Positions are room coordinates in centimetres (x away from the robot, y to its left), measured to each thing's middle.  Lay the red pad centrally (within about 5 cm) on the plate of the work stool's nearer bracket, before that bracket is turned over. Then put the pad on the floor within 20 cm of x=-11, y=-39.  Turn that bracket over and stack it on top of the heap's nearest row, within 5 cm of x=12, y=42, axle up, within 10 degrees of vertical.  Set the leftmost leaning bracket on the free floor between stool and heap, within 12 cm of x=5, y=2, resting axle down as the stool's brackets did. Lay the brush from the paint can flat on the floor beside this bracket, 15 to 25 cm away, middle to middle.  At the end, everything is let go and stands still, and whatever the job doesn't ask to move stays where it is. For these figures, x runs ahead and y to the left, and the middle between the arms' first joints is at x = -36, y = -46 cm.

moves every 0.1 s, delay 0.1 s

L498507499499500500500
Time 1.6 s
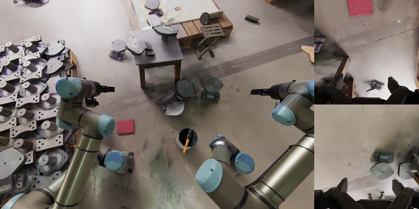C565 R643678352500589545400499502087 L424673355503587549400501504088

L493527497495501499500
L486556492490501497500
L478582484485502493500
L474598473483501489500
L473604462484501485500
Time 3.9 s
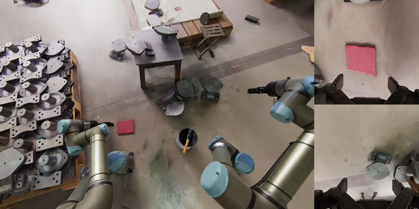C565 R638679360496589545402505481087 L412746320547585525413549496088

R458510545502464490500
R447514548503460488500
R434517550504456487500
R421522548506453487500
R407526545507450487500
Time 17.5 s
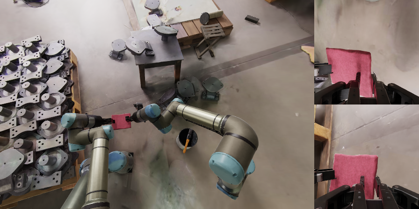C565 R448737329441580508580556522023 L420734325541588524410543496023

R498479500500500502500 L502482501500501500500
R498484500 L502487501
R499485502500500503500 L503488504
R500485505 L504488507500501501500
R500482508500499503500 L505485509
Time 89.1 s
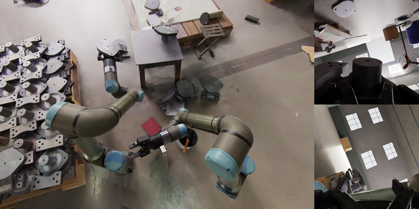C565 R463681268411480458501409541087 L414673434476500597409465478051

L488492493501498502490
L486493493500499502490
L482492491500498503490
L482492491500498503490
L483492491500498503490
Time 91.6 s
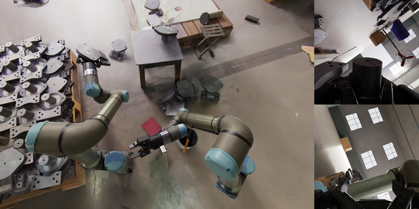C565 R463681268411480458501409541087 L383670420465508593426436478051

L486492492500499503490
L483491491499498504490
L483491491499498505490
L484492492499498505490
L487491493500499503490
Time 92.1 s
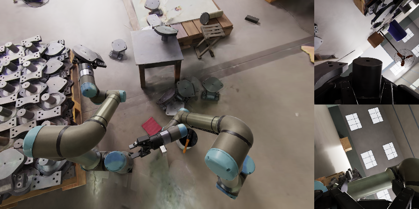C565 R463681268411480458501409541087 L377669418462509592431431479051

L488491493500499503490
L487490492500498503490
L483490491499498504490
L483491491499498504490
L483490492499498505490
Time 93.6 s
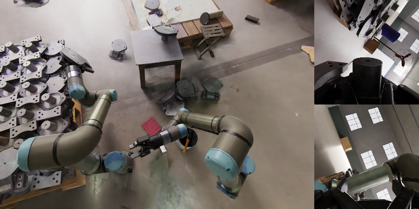C565 R463681268411480458501409541087 L360668409455515588445418486051

L483488492500498504490
L485489492499498505490
L488490493500498503490
L488489493500498504490
L487489493500498503490
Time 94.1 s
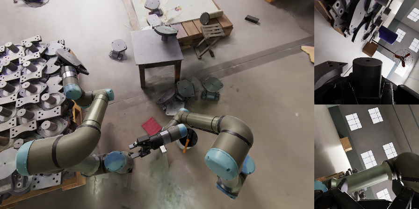C565 R463681268411480458501409541087 L354667407452516587450414488051

L483489491499498505490
L484489491499498504490
L484488492499499505490
L488489494500499503490
L488489494500499504490
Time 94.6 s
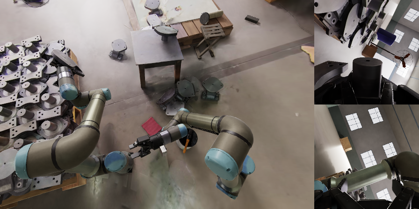C565 R463681268411480458501409541087 L347666404449517585456411492051

L488490493499498504490
L484489491498498505490
L484489491498498504490
L484488492499498504490
L488489494500498503490
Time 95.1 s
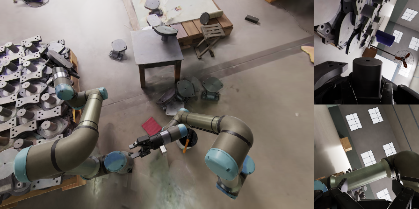C565 R463681268411480458501409541087 L341666401447519582461408496051

L488489494500498504490
L487490493499499504490
L484490492499498505490
L484491492498498504490
L484490492499498505490
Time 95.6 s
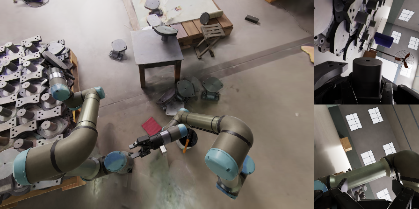C565 R463681268411480458501409541087 L336665398444519581466406499051

L488492494499499503490
L489490495500499503490
L488491495499499503490
L483491492498498505490
L483492492498498505490
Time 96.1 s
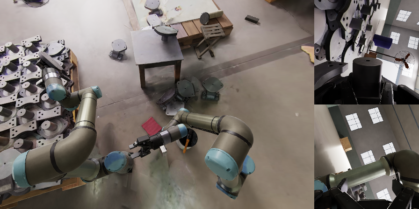C565 R463681268411480458501409541087 L330664395442520578471404503051

L484492494498498505490
L488493495499498503490
L488493495499498503490
L487493495498498503490
L483491493498498505490
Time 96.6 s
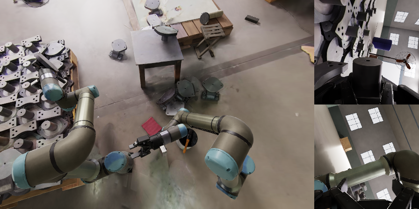C565 R463681268411480458501409541087 L324663393439521576476403508051

L483492493497498505490
L484493493498498505490
L489492495499499503490
L490494495499499503490
L490492496499499503490
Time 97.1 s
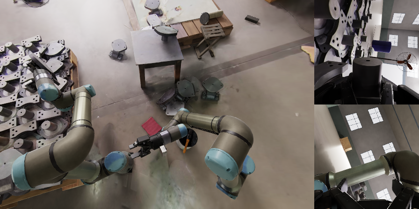C565 R463681268411480458501409541087 L319662390436522574481403513051

L487491494499498504490
L487492495499498503490
L489494495499499503490
L490493496499499503490
L491494496499499503490
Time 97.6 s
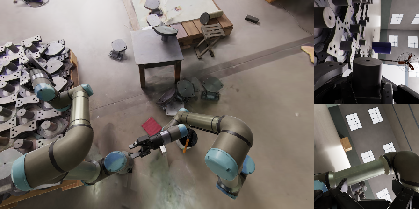C565 R463681268411480458501409541087 L314661388434523572485403517051

L493493497
L493494497500499502490
L494493498
L493493498500499502490
L493493497
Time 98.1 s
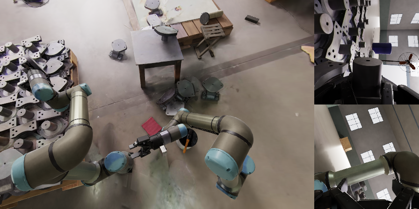C565 R463681268411480458501409541087 L312661387433523571486403519051

L494494497500499502490
L494494497
L496494499500499502490
L495494498
L496493498
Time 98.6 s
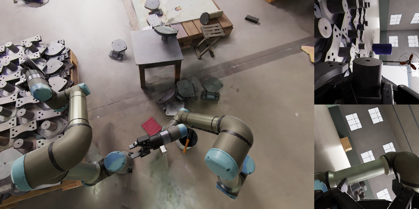C565 R463681268411480458501409541087 L310661386432523570488403521051

L496494499501499502490
L496493499
L496494498
L498492499
L497493499
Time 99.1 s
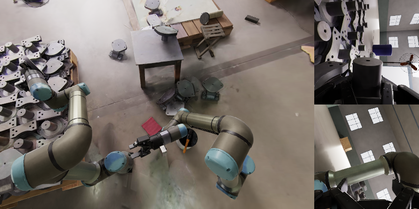C565 R463681268411480458501409541087 L309661386432524569488403521051

L496492498501500502490
L496492498
L496492498
L496493499501499501490
L496493499
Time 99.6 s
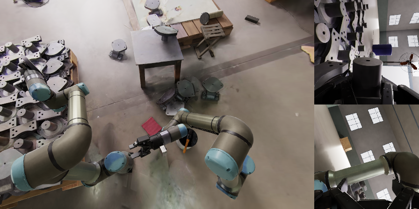C565 R463681268411480458501409541087 L308660385431523569489403522051

L497494498
L498494499
L499495499
L499495499
L499494499
L499494499
L499494499
L499495499
L499495499
L499494499
L499494499
L499494499
L499495499
L499500498497499502490
L499506497492499503490
L500511497490500506490
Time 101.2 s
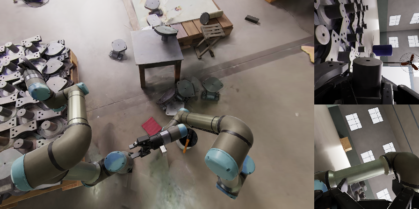C565 R463681268411480458501409541087 L307663385430527567490404528051

L501508498493501507490
L500503498496500506490
L499504500496500506490
L500506500496500506490
L500507500495500506490
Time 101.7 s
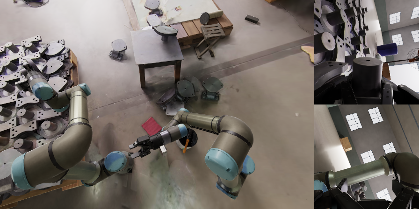C565 R463681268411480458501409541087 L307668384429528564499408539051

L501505500496500506490
L500504501496500506490
L501505501497500505490
L501501502498500504490
L501501502497500504490
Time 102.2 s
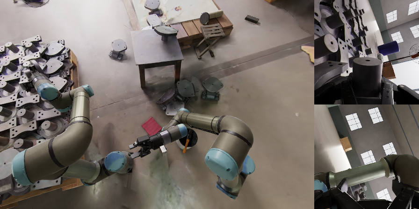C565 R463681268411480458501409541087 L308671385427528562505411546051

L501500502498500504490
L501500502498500503490
L502500502499500503490
L501499502
L501499501500499503490
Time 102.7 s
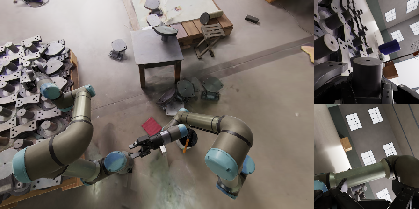C565 R463681268411480458501409541087 L309673386427528562509414550051

L500498501500499502490
L501498501499500503490
L501498502
L501498502499500502490
L501498501
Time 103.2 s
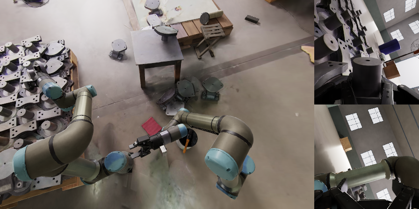C565 R463681268411480458501409541087 L310674387426528561511415552051

L500499501500499502490
L500499501500500502490
L500499501
L500500501499500502490
L500500501
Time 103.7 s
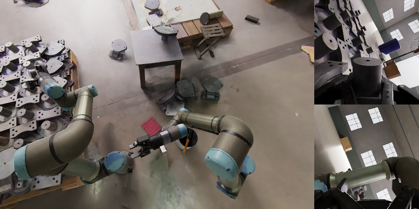C565 R463681268411480458501409541087 L310674387426528561513417554051

L501500501
L501500500500500502490
L501501501
L500501501499500502490
hold
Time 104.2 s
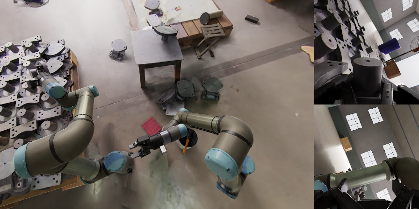C565 R463681268411480458501409541087 L311675388425527560515418555051

hold
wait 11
L499501500
L500501501499499501490
L501502502498499502490
L501502502498499502490
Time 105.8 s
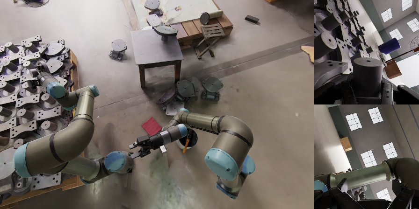C565 R463681268411480458501409541087 L311675388425527560515419557051

L501502502
L501501501499500501490
L501502501
L501502501499500502490
L500501501
